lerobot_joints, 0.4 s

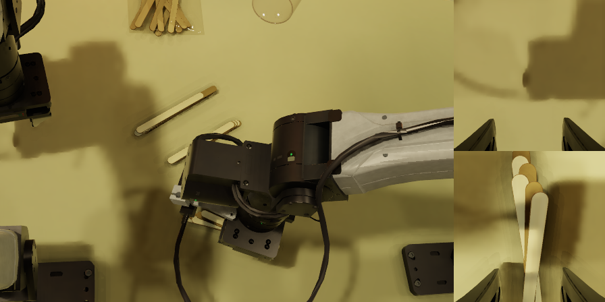R joints 79 109 72 -53 0 11, 65 20 27, 1 -1 -100, 93 -37 1, 44. L joints 0 76 48 -62 0 -12, 197 308 72, -1 0 -100, 20 -98 0, 50. Camera -112 201 711, 38 -22 -90, -9 -98 20
{"right_j1.pos": 79.0, "right_j2.pos": 109.3, "right_j3.pos": 71.8, "right_j4.pos": -53.1, "right_j5.pos": 0.2, "right_j6.pos": 10.5, "right_grip.pos": 45, "left_j1.pos": -0.2, "left_j2.pos": 75.9, "left_j3.pos": 47.8, "left_j4.pos": -62.5, "left_j5.pos": 0.1, "left_j6.pos": -12.0, "left_grip.pos": 51}

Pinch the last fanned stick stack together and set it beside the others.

{"right_j1.pos": 79.0, "right_j2.pos": 110.2, "right_j3.pos": 68.8, "right_j4.pos": -49.9, "right_j5.pos": 0.4, "right_j6.pos": 10.6, "right_grip.pos": 45, "left_j1.pos": -0.2, "left_j2.pos": 75.9, "left_j3.pos": 47.8, "left_j4.pos": -62.5, "left_j5.pos": 0.1, "left_j6.pos": -12.0, "left_grip.pos": 51}
